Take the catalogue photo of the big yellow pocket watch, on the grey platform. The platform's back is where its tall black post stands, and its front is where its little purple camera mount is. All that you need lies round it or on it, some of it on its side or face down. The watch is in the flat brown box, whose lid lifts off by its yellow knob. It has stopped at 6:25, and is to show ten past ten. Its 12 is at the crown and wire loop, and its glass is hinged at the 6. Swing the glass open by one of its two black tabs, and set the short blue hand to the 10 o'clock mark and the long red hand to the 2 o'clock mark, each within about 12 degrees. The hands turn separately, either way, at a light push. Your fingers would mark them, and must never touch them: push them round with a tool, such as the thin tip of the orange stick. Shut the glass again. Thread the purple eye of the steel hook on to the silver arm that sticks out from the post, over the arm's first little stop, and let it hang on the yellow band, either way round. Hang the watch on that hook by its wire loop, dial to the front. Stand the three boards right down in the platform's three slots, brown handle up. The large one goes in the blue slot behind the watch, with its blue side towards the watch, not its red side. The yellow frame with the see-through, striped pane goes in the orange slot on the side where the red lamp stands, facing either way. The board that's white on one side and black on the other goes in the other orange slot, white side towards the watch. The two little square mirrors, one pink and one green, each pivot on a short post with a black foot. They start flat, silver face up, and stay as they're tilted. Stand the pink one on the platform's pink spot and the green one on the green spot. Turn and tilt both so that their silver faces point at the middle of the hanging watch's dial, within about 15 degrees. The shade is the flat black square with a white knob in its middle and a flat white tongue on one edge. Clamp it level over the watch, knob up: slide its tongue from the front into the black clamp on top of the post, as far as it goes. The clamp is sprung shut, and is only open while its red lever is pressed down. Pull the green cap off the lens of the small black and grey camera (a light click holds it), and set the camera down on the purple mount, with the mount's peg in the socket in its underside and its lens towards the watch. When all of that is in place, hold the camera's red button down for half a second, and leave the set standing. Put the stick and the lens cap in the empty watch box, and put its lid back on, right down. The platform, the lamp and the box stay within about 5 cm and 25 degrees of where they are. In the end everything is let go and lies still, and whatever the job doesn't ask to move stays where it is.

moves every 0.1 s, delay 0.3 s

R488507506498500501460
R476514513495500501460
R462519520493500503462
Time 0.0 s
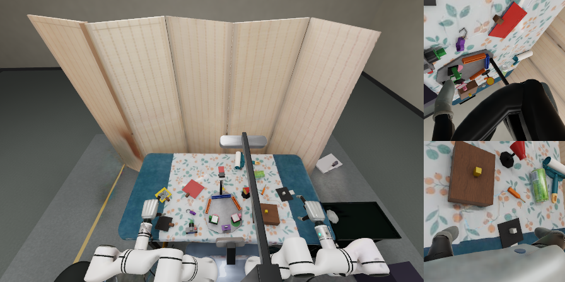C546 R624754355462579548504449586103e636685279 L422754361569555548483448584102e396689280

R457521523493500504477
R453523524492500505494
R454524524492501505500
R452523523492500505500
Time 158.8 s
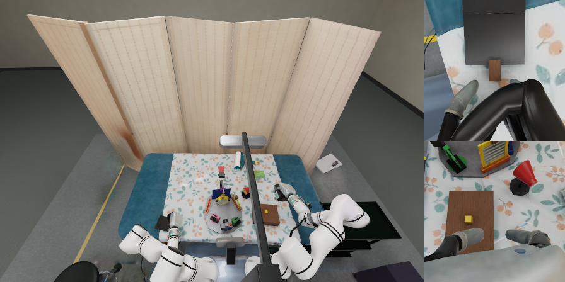C546 R596760378450587505509499600030e624661309 L431795347483599504523500597039e411712305

hold
L498507501
L498513501
L499514501
L499512500
L499508500
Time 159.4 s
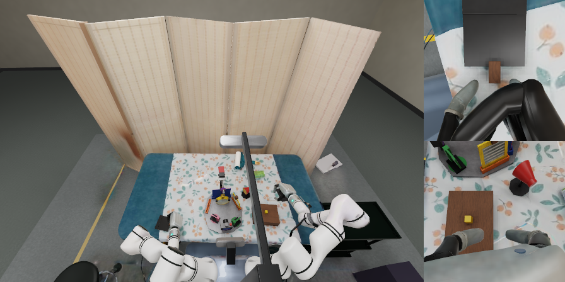C546 R596760378450586505509499600030e624661309 L431796347483598504522500598039e412713305

L500507500
L500507499
L499508499
L499508499
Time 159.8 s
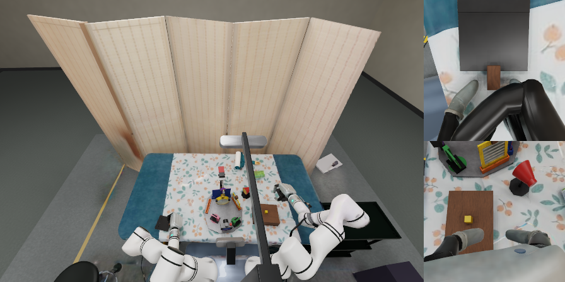C546 R596760378450586505509499600030e624661309 L430800347483598504521500598039e413716304

L500506500
L501503499
hold
hold
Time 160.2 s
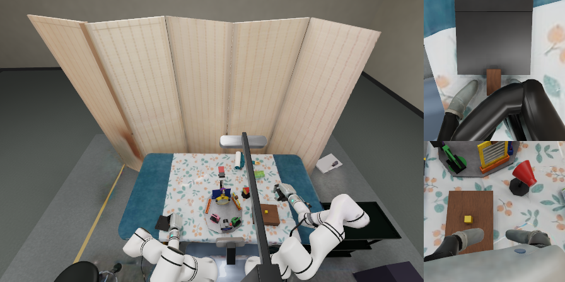C546 R596760378450586505509499600030e624661309 L429803347483598504521500598039e414717304

hold
L501501499501501500463
L501502500501501500463
L500501500500500500488
L500501500500500500489
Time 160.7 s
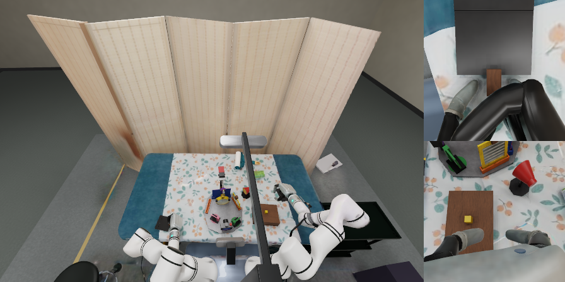C546 R596760378450586505509499600031e624661309 L430804347483598504522499598027e414717304

L500492499500500500489
L500483499
L504475504499501496490
L508471508498502492490
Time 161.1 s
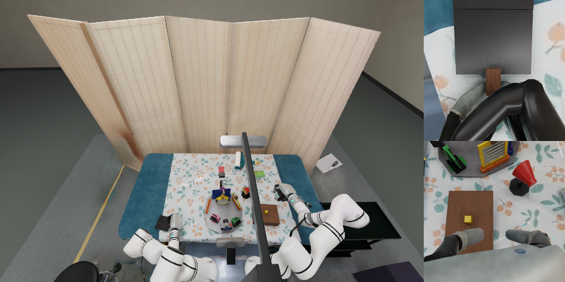C546 R596760378450586505509499600031e624661309 L430804347483598505522499598016e414717304

L515473512497503486490
L520477515496504481490
L523478517495505479490
L524477518494506478490
